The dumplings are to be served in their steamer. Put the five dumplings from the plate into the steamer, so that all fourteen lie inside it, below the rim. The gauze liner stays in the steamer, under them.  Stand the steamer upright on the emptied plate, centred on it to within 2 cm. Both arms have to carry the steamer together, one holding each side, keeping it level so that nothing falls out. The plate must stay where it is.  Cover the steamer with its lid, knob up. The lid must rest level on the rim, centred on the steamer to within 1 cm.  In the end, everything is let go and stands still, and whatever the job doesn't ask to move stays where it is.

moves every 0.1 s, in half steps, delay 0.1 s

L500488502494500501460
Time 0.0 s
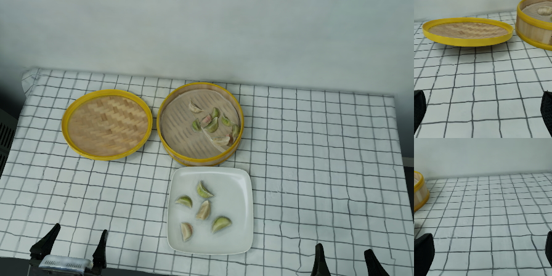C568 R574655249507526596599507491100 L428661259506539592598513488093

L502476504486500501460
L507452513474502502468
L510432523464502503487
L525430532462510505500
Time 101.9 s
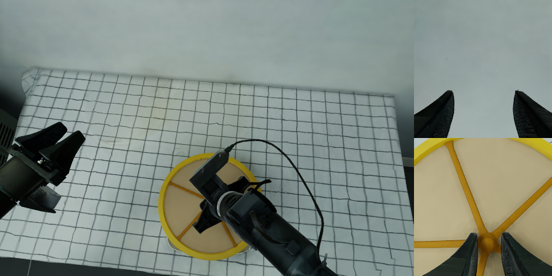C568 R502657275475593526573500568040 L440608297554519582418533546050

R500500500500500500505
R502500498
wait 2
R505486494
R511470489
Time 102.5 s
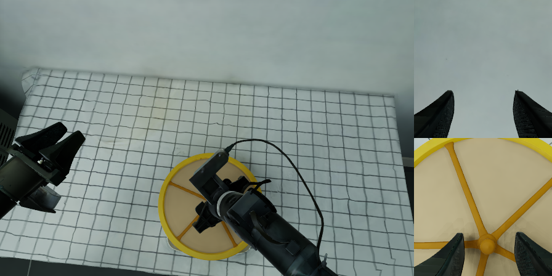C568 R502657275475593527573500568044 L440608297554519582418533546050

R529448469502500502500
R546432452504500504500
R559440439507500507500
R562458432507500507500
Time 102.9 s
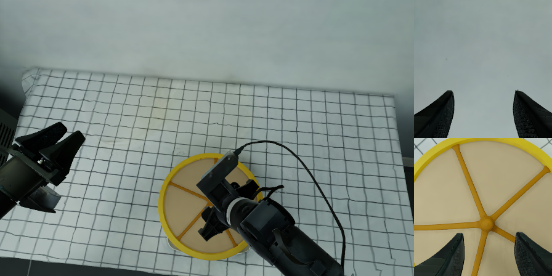C568 R507646270471591531573500568044 L440608297554519582418533546050

R561474437507500507500
R553478445507500507500
R544478454509500509500
R537482463507500507500
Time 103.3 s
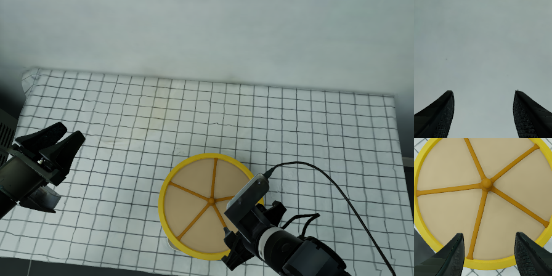C568 R517641259467588535573500568044 L440608297554519582418533546050

R530486471507500507500
R524488478505500506500
R519492484
R515494487
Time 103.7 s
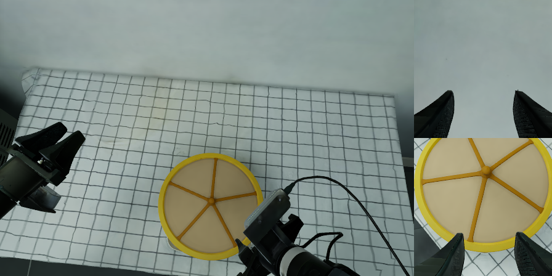C568 R521639255465585538573500568045 L440608297554519582418533546050

R515498487500500502500
R515498485500500502500
R515500485
R515498485500500502500
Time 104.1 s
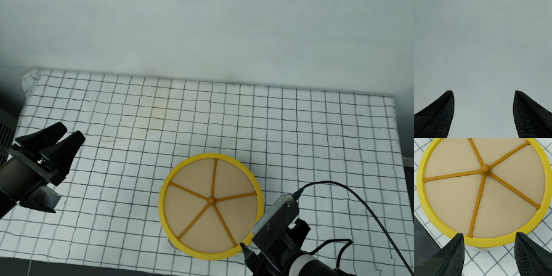C568 R523637253463584540573499568045 L440608297554519582418533546050

R515500487
R511502489
R507504493
R505506494
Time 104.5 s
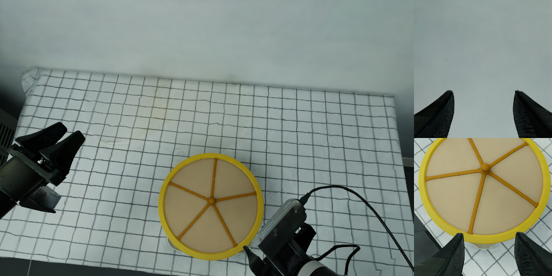C568 R524636253462583541573499568045 L440608297554519582418533546050

R505508494
R505506494
R506506495
R504506496
R502504498
hold
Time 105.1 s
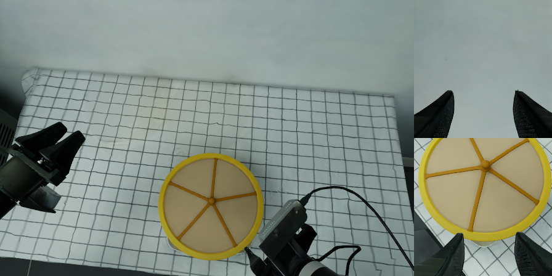C568 R524637252463584540573500568045 L440608297554519582418533546050

hold
hold
hold
hold
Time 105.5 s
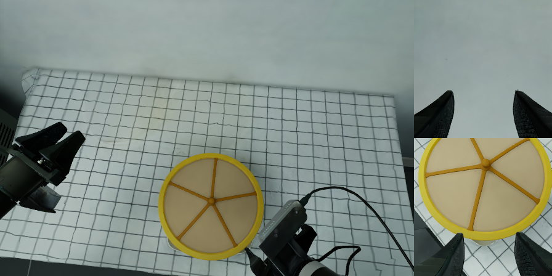C568 R524637252463584540573500568045 L440608297554519582418533546050

hold
hold
hold
hold
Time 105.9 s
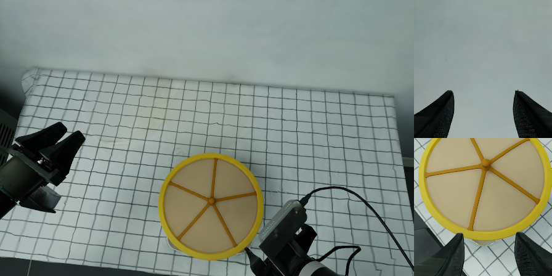C568 R524637252463584540573500568045 L440608297554519582418533546050

hold
hold
hold
hold
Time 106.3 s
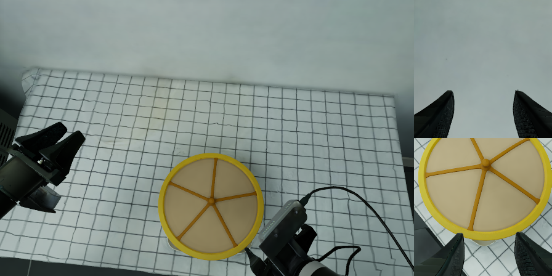C568 R524637252463584540573500568045 L440608297554519582418533546050

done
